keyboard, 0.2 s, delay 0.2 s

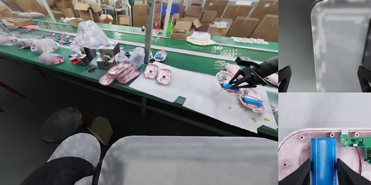R 463 324 361, -46 88 15, 30 0 95, 34. L -136 862 86, -2 100 5, 100 2 -3, 89. Base. Camera 413, 0 72 69, 100 0 0

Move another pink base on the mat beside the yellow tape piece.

R> a2 f26 s5 k1 e1 j1 x11
